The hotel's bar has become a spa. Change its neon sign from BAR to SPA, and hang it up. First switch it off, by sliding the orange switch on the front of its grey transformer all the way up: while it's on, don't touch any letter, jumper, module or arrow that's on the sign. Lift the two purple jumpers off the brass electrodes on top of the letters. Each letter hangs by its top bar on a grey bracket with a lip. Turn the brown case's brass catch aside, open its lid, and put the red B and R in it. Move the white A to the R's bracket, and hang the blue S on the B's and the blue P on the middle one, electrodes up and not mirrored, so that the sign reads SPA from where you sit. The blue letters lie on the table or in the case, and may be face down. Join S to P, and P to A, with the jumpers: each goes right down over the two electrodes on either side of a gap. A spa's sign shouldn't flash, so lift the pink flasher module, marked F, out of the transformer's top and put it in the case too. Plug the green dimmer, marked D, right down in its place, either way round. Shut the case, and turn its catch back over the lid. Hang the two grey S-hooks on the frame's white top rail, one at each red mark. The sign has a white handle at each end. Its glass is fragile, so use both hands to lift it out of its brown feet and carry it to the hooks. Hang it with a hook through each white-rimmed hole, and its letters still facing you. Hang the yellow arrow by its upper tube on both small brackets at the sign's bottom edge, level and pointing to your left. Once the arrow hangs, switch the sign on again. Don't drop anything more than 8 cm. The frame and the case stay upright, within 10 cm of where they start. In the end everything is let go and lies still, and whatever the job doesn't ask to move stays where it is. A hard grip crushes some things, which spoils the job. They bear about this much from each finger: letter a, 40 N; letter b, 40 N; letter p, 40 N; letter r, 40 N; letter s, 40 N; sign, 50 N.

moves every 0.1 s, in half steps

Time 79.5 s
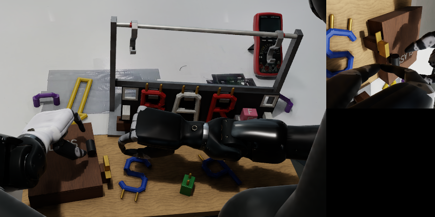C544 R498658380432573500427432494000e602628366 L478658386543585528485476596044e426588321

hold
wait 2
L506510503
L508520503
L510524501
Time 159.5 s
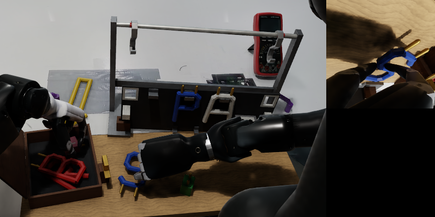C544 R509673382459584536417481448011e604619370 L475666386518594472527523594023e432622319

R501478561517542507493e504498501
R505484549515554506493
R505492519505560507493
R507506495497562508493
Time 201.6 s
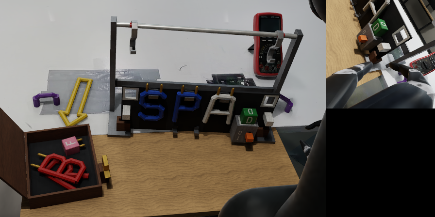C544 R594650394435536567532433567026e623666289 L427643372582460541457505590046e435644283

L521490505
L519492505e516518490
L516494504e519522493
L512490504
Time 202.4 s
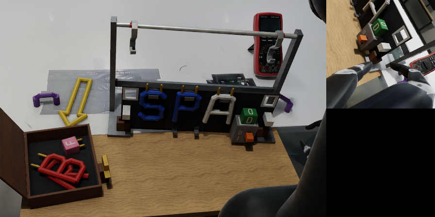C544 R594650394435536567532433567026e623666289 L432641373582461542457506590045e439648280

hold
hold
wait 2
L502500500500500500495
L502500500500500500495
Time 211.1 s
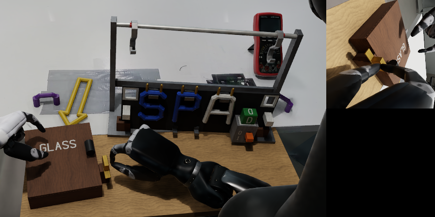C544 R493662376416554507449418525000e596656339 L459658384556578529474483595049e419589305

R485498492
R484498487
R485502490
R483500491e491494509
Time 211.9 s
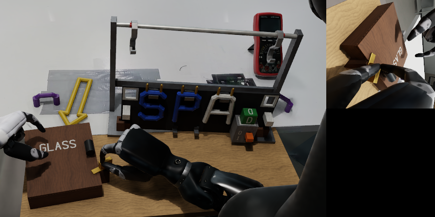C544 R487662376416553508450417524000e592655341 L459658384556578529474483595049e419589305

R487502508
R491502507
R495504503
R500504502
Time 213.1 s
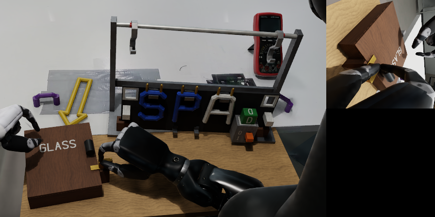C544 R488661376416554507449418524000e592654342 L455658391551578535474476593018e421592309

R555468496 L480502618522502513500
R539476498 L478508632522502515500
R518490499 L478514634522500515500
R503496496 L491524618520502513500e554580573
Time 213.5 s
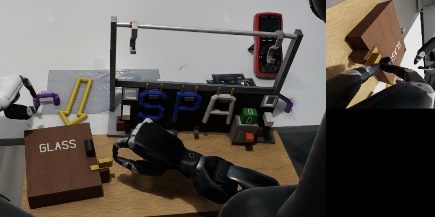C544 R494658376417554508449418525000e599655342 L448658415543576548477458588018e428601322

R501494496 L497534601516502513500e561588564
R501494496 L502544567509500505500
R499494494 L506542543505500505500
R499494494 L509526522
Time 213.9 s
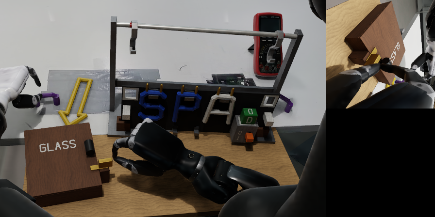C544 R494657376416554508449418524000e599655342 L447663427539575553480450584018e436612331

R500496498e503496507 L509512507
Re503496507 L508506501
L508504501
L508504501
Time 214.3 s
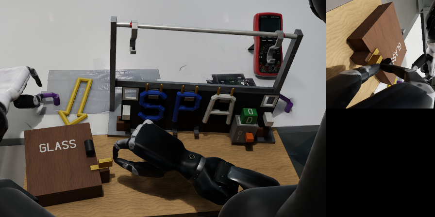C544 R494658375417555507449418525000e599654342 L447664428539575554480450584018e438614332

L508504501
L508504501
L506504501
hold
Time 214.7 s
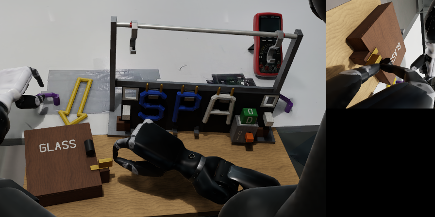C544 R494657376416554508449418525000e599654342 L448665428539575553480450584018e438614332

hold
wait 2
L501510506
L502518510
L506522511
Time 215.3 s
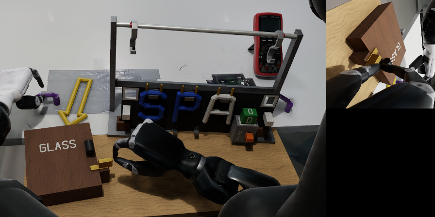C544 R494657376416554508449418525000e599654342 L448666430539575554480450584018e440616333

L507520509
L505516509
L503514507
L505514507
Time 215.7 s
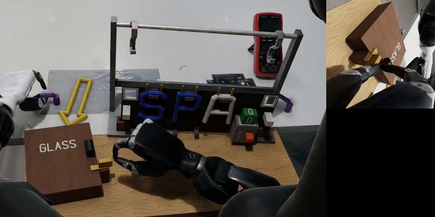C544 R494657376416554508449418525000e599654342 L449669431539575554480450584018e444619336

L503514507
L503510507
L504506503
Le501510496
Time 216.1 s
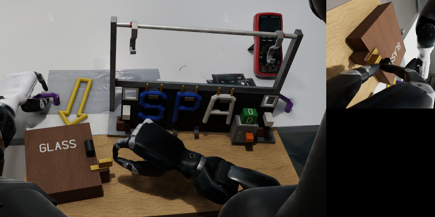C544 R494657376416554508449418525000e599654342 L450671432539575553481450585018e446622337

Le499510494
hold
hold
hold
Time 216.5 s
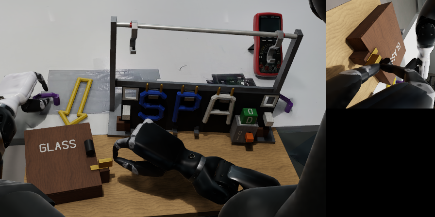C544 R494657376416554508449418525000e599654342 L449671432539575553480450584018e446622336

hold
hold
hold
hold
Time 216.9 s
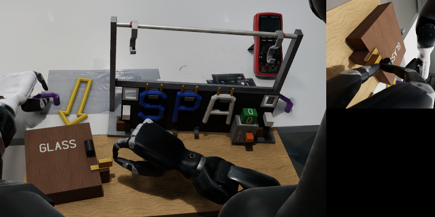C544 R494657376416554508449418525000e599654342 L449671432539575554480450584018e446623336

L498502500500500500481
L498500500502500500481
L500500500500500500493
L504500501500500500493
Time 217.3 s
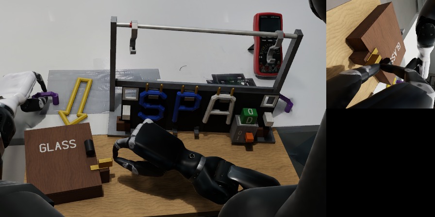C544 R494657376416554508449418525000e599654342 L449671432539575554480450584010e446623336

L502500500502500500493
hold
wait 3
L500482500
L500462500
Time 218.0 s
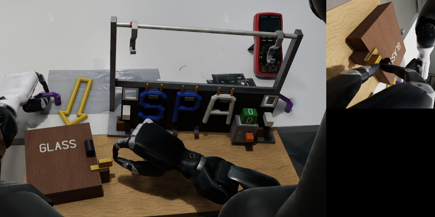C544 R494657376416554508449418525000e599654342 L450671432539575553480450584010e445622336

L507436491492512497493
L510416485487522494493
L526388476485536494493
L545370468484546496493
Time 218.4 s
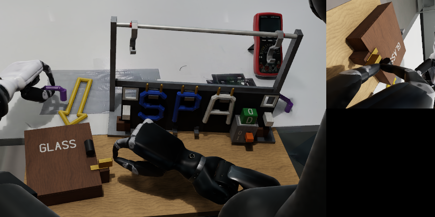C544 R494657376416554508449418525000e599654342 L457658426551579533497463593010e437610333

L562366467492546499493e467450477
L571370468498542498493
L586376468505536497493
L588388467508534499493
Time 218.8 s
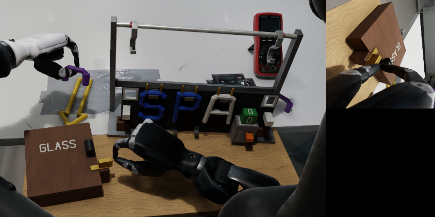C544 R494657376416554508449418525000e599654342 L473637418558580514525466591010e433604330

L598398468514526504493e489476492
L605400471521520505493e493484493
L622420468524510502493
L624442466524500504493
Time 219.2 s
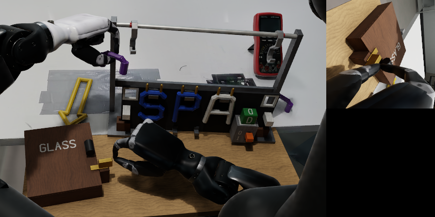C544 R494657376416554508449418525000e599654342 L495622413556581518535457584010e433603330

L634466471524482500493
L641488478525468496493
L628518483518464489493
L603546489507458481493e784852494
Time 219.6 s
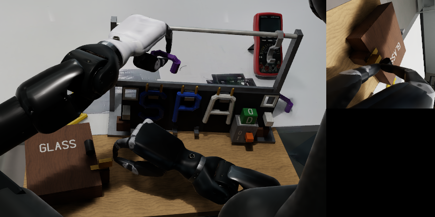C544 R494657376416554508449418525000e599654342 L520618410549576542527441576010e446621335

L540560504495444467493
L503570509486442461493
L507554495484472471493e626596458
L509514495494494489493e546528487
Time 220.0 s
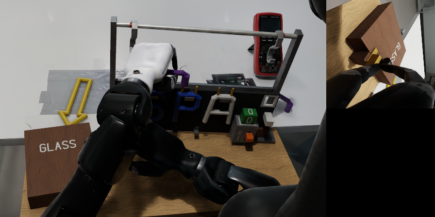C544 R494657376416554508449418525000e599654342 L523628412548572551497443582010e478654329

L500492502
L498494502
L500494500
L500494500
L500496500
L502496500
hold
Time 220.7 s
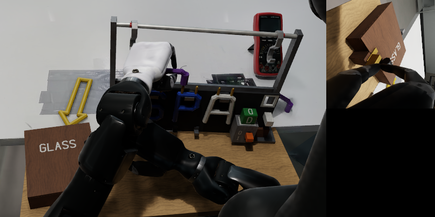C544 R494657376416554508449418525000e599654342 L523628412548571551496443582010e479654329

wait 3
L500506500502500500493
L500512500504500501493
L500514500e533522481
L500518500e543526480
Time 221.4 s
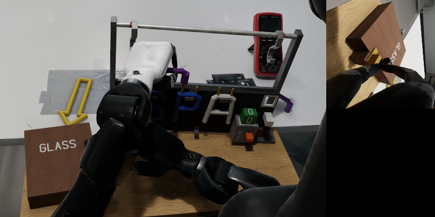C544 R494657376416554508449418525000e599654342 L523628412548570554497440580010e481656328

L502520500
L498522500
L496520499e531518482
L498522500e541520480
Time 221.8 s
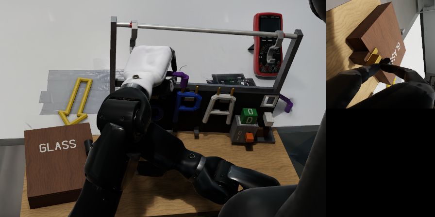C544 R494657376416554508449418525000e599654342 L523630412548570554497440580010e487658326

L502518500
L498522500
L496520499e523512483
L498520500e527512484
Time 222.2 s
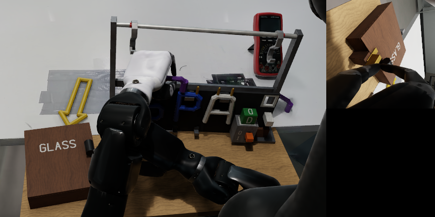C544 R494657376416554508449418525000e599654342 L523633412548570553497441581010e491660324

L500512500
L498508500
L496506499
L498506500
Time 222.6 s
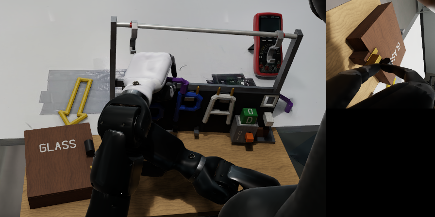C544 R494657376416554508449418525000e599654342 L523634412548570553497442581010e493661323

L498504500
L498504500
L498504500
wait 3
R530504504495512505527 L500502500502500500521
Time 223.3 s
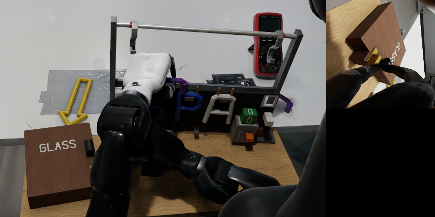C544 R494657376416554508450417526004e600655341 L523634412548570553496441581010e493661323

R557506509489524508527 L500502500502500500521
R601514513482534511519 L500502500500500500514
R627516517480538513505 L502494500
R642518521480538513500 L499484496e512498504
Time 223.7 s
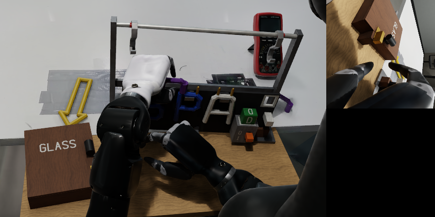C544 R512656379414547522465416542023e611660331 L523635411548570553496442581021e493661323

R644520522480536511500 L498474490e513496506
R646518526482534510500 L491456478
R644516527484532510500e571506420 L488442472
R643514531487530508500e562502424 L489456482
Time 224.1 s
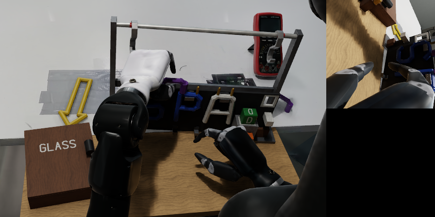C544 R539656386417542536484419557023e626661318 L522628407548570553497442581021e494660324

R639516531484530510500 L493478495
R638518537485530508500 L494496501
R636516540485530508500 L496498501e508500501
R634514548485530508500 L496496501e510500501
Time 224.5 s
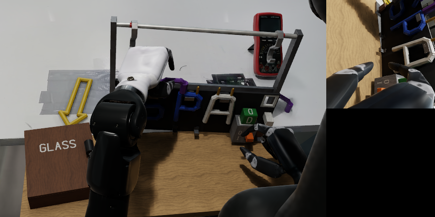C544 R565658394422540548503425566023e636660309 L521627407548570553496441581021e494660325

R632512552487532508500 L500496500
R626512563487532508500
R623514573484534510500
R610514587484536512500e487504520
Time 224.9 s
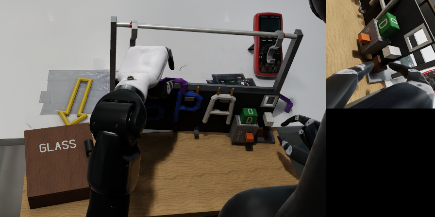C544 R587660404430540559521432571023e640657308 L521627407548570553496441581021e495660325

R595514595484536512500e470508538
R564514611484536516500
R542514624484536516500
R508508621488532514500
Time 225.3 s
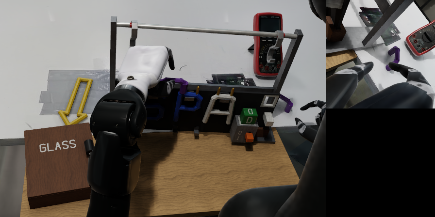C544 R604665424444543571545444569023e633658318 L521627407548570553496441581021e495660325

R486500609492526513500
R474498581496518512500e417496570
R473494559499512508500e430496550
R479498529497506506500
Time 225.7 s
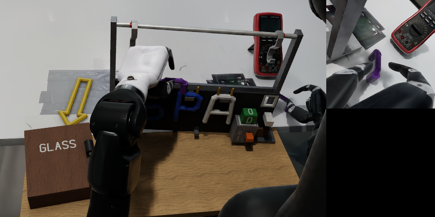C544 R603665441453543577558449564023e619658332 L521627407548570553496441581021e495660325

R486500510
R496502501
R500504500
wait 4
R499508508
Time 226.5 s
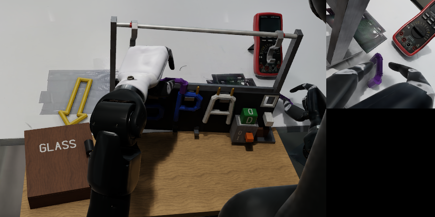C544 R601665442452543577559451564023e617657334 L521627407548570553496441581022e495660325

R498516514500502500500
R496516516
R496510514502502500500
R496506512e476500509
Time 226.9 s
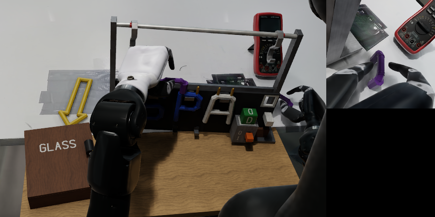C544 R601669444454544577559451564023e615657336 L521627407548570553496441581022e495660325

R497506510e477500507
R493510509
R493512509
R499504510
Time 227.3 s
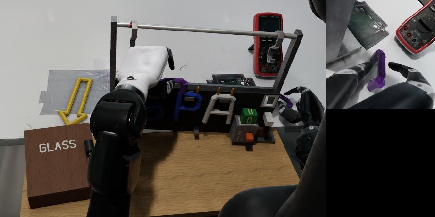C544 R600672446453544576559451564023e612656337 L521627407548570553496441581022e495660325

R499498506
R500496502
R500496500
hold
hold
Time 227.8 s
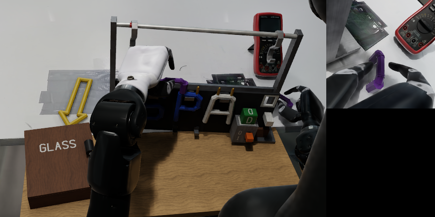C544 R600672447453544577559451564023e612656338 L521627407548570553496441581022e495660325

hold
hold
hold
hold
R500500500500502500475
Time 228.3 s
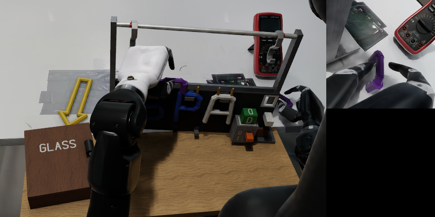C544 R600671447454544577559451564017e612656338 L521627407548570553496441581022e495660325

R500500500500502500475
R500500500500500500494
R500502500500500500494
R500502500500500500494
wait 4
R502484498
R504466499
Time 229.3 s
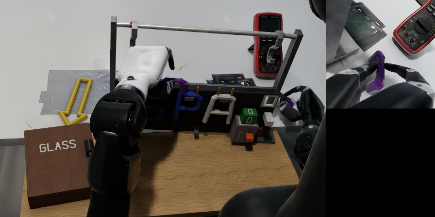C544 R600671447454544578560451563010e612656338 L521627407548570553496441581022e495660325

R513448482500496500494
R526440463500492500494
R536422437500486498494
R538406419500482498494e559516440
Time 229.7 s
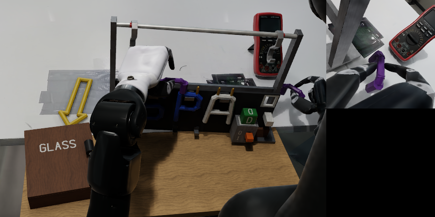C544 R602655439447543573555452568010e620658332 L521627407548570553496441581022e495660325

R519392410503476496494e548512447
R499392409502474498494
R458398417505470497494
R436398426505470497494e454512507
